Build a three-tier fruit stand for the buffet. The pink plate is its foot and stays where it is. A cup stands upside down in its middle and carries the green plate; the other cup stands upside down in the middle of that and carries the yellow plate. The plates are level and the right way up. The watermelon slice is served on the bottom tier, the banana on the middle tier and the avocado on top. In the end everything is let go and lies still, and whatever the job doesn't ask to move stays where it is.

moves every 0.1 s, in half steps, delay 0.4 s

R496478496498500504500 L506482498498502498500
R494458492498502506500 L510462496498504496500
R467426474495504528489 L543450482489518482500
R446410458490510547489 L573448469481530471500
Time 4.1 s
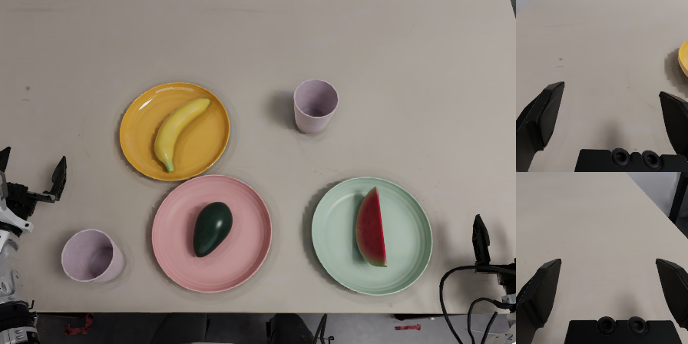C569 R598656293502508600600504497082e560633232 L411656320510514598598516487082e428642235

R416414450482506551486 L602450457472542461500
R398422457478502545491 L616450453470548455500
R374458468465492518491 L624454448468550455500
R357490479454480494495 L625460442468550459500
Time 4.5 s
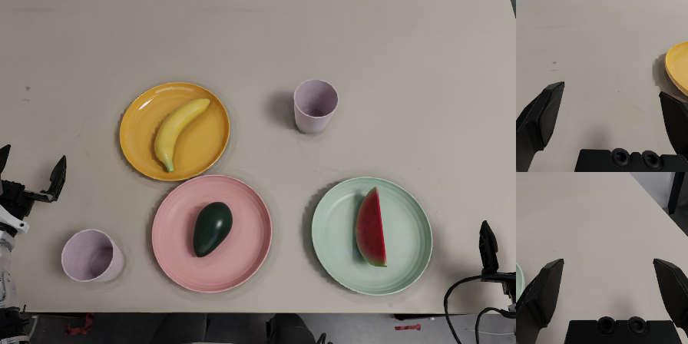C569 R597652288506515599599513492075e557635219 L415651318517518597598511481082e426640232

R352520493449470470500 L629476438469548475500
R356536501448466456500 L631490436471546489500
R382542504456468458500 L631514434478542511500
R408540500464474466500 L633530434483540527500
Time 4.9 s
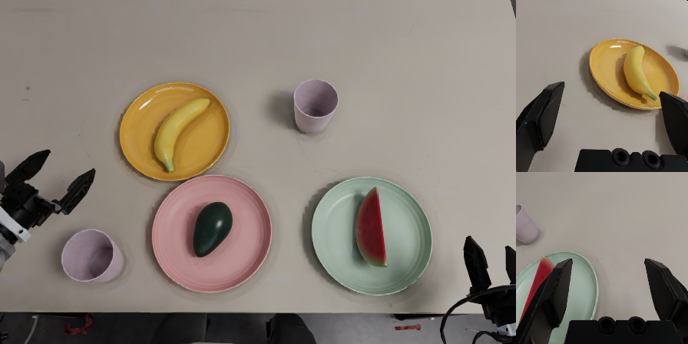C569 R579643280502534594594530487061e554630202 L434643310548527584588483455082e422637228

R454528496479488481500 L627548438492536544500
R480516493490496492500 L619560440499534556500
R500508494 L592564450501526554500
R504500498 L568558459502518548500
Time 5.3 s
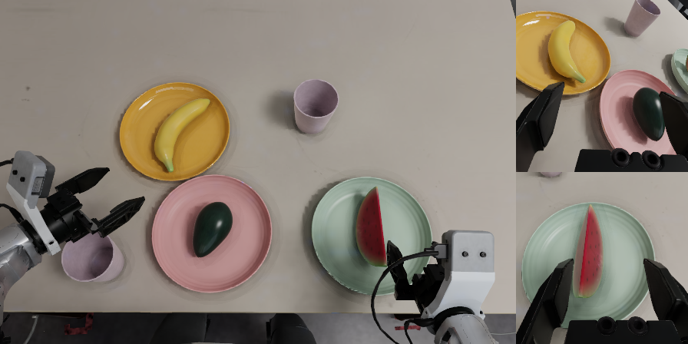C569 R555647281495560580600505502060e557627203 L457642300568537563573473437082e421635229

R506500500e504490496 L535540474499508530500
R506500500e504490496 L513524487499504514500e505500512
R504498502 L500512496e494494500
L500504500
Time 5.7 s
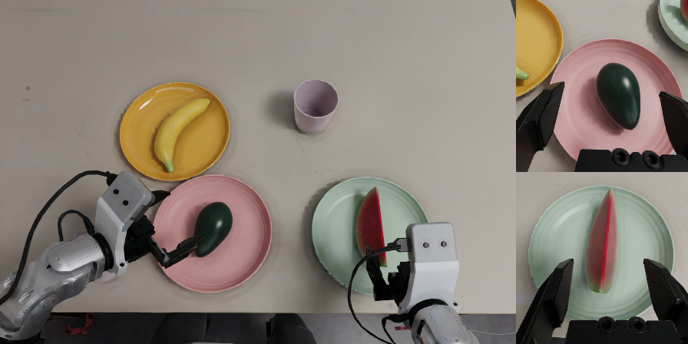C569 R550650281495565575600500507060e559627206 L477650291566556550564494424082e423636236

hold
hold
hold
hold
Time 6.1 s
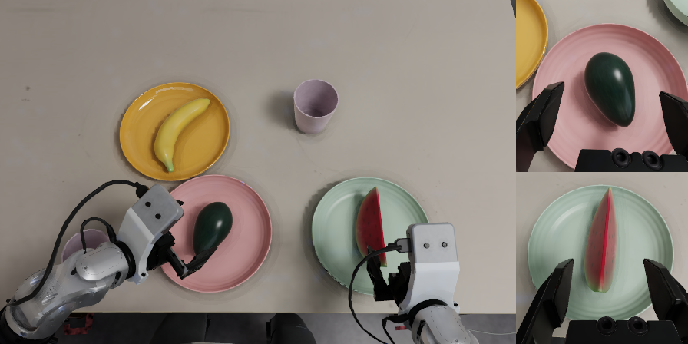C569 R550650280496566575600500506060e560626205 L480653288561562549562501422082e424637240

hold
hold
R496518508500504500500 L510518508500498500500
R491536518498508500500 L521536515500496502500
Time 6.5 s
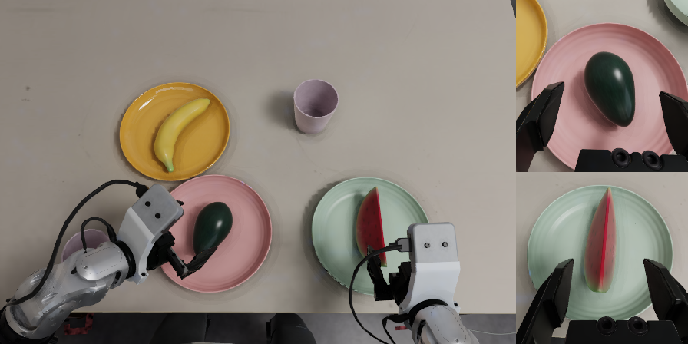C569 R550650281496565575600500506060e560626206 L480654289561563548562500422082e424637240

R489554525498506500500 L525552525
R491562524 L527556529
R497560520 L523552527
R495550520 L523546521
R497530512 L513526513
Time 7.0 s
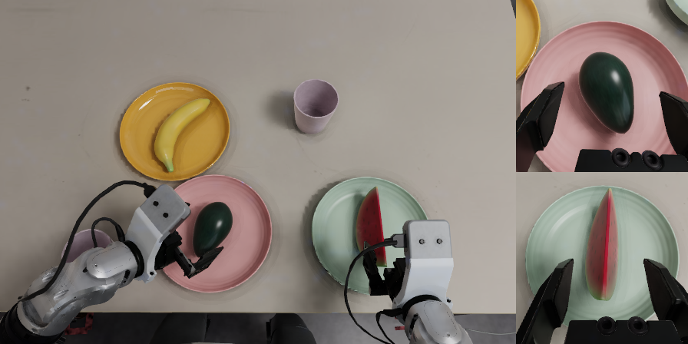C569 R549653283497565576600501503060e559629207 L483657289561563548563498422082e426638240

R496512508 L506510508
R496502504502500498460 L502498506504500500463
R494498502502500500460 L502496504504500500463
R494498502502500500472 L502496504502500500476
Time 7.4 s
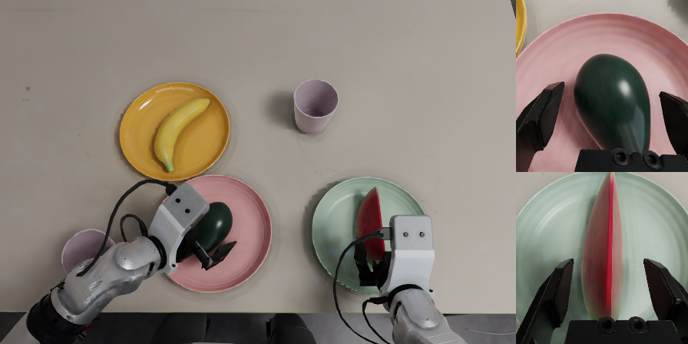C569 R549663286499566575600501501060e557633209 L486667293560564549564499423082e428640241

R494496502502498500487 L502496504502500500485
R496498502502498500487 L502496502502500500486
R496498502502498500487 L500496502502500500486
hold
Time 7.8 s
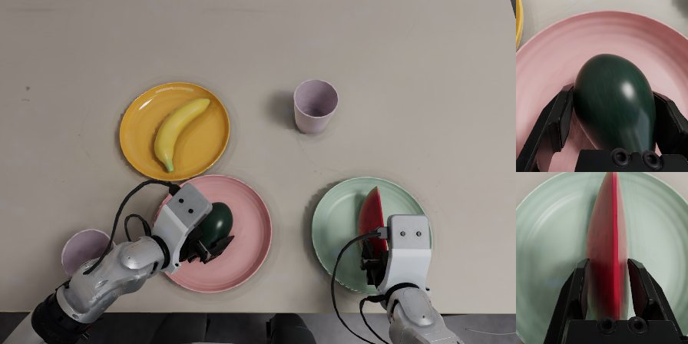C569 R549664286499566575600501501032e556633210 L487668294560563549564499423060e429641241

hold
hold
hold
L500470502
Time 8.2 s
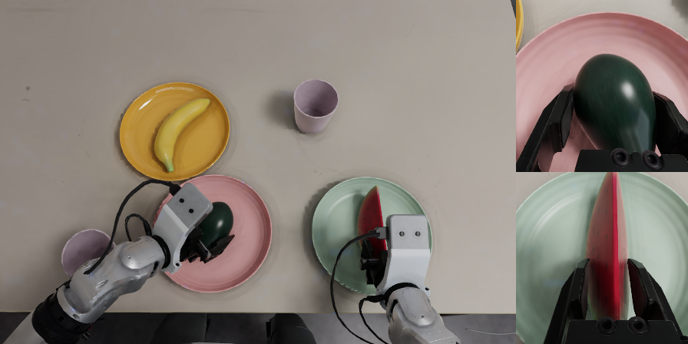C569 R549664287499566575600500501032e556633210 L487667294560563549564499423060e429641241

L500442502
L486434505498500494490
L466446508494500490490
L433454525491500480490
L412452538491502468490
L392452551490500460490
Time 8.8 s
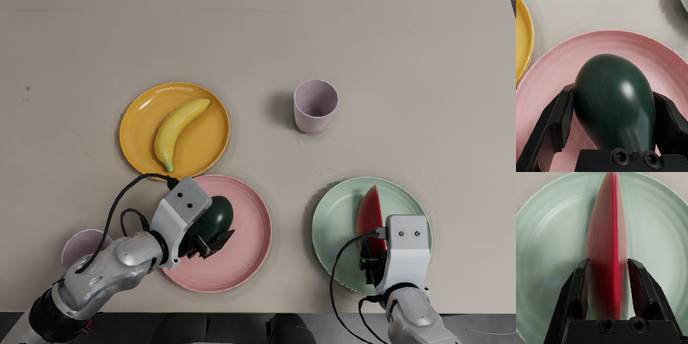C569 R549664287498566575600501502032e556633210 L487661295560562550564500423060e429640243

L389448557492500456490
L379452562494494460490
L369460560494490466490
L361474559495482478490
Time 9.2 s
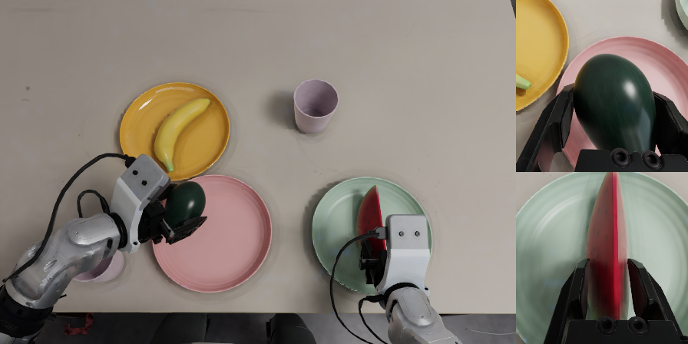C569 R549664287498566575600501502032e556633210 L475654299567558546563489423060e422634243

L354486555495474488490
L352508547496462506490
L354526539497454520490
L363540528498448534490
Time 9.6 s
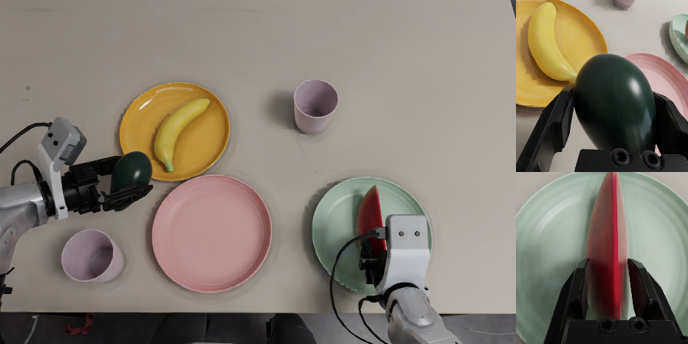C569 R549664287498566575600501502032e556633210 L455647309578544545560471425060e417627243

L369544526500444542490
L379544522500446544490
L385544521502448544490
L419548514501464532490
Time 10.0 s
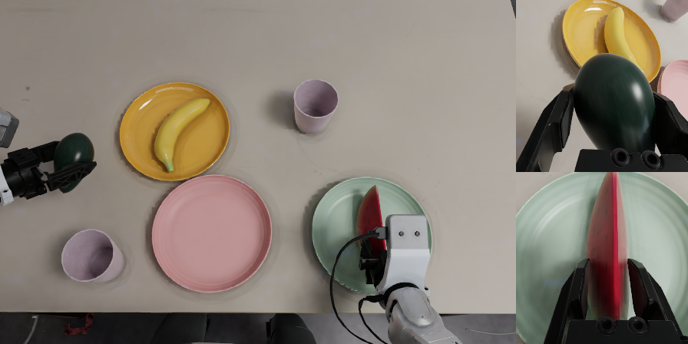C569 R549664287498566575600501502032e556633210 L432650316564549559576472441060e417623246

L444552507501476520490
L468548501500488510490
L480542501500494504490
L486522503
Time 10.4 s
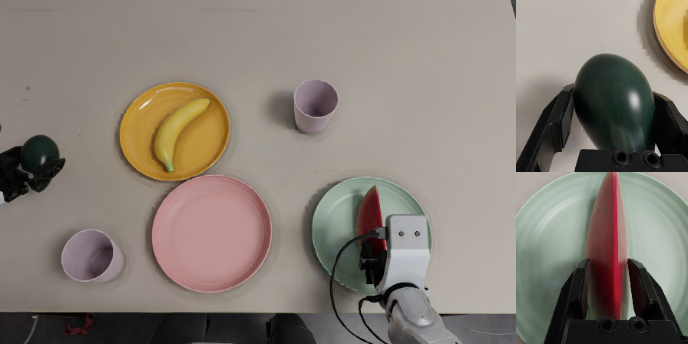C569 R549664287498566575600501502032e556633210 L413659320531561573594493466060e417624245

L488508501
L492498498
L494498498
L494498498
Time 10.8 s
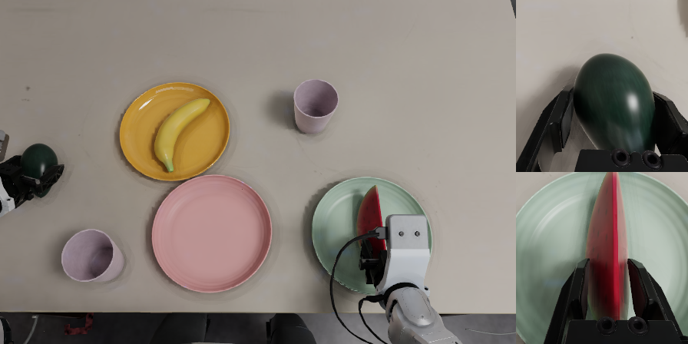C569 R549664287498566575600501502032e556633210 L409668321522563575596498473060e419628246

L492498498
L492498498
L494498498
L496498500
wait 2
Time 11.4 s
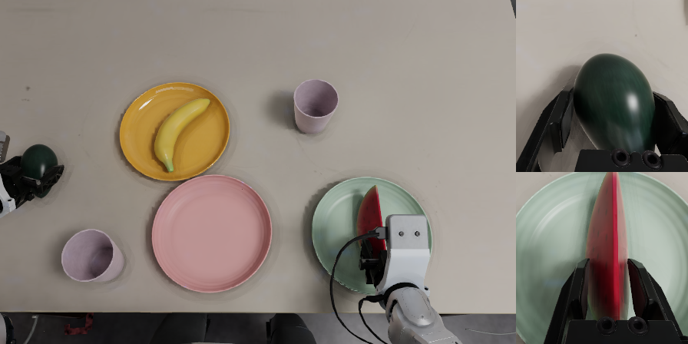C569 R549664287498566575600501502032e556633210 L408668321521563575596499473060e419628247

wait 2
R500472500 L500498500500500500514
R500446500 L500498500500500500512
R486436505498492502490 L495480482500500500508
R474442509496486506490 L492462464
R441454521495468514490 L492444452
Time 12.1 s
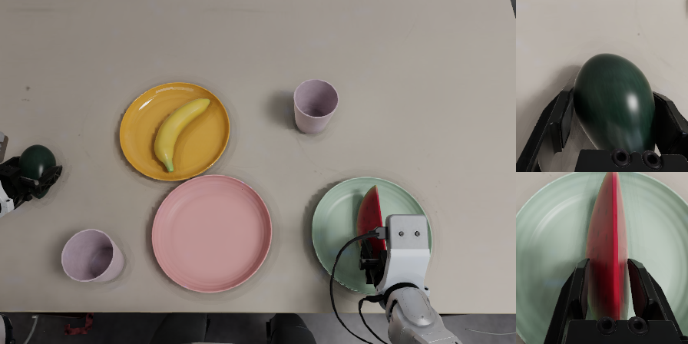C569 R549663287499566575600500501032e556633210 L408668321521563575596499474061e419627246

R413460532493452522490 L496434456
R392472539491440524490 L511432443500514492500
R382482538489434527490 L527430431496524490500
R373498530491436516490 L546434416489536486507
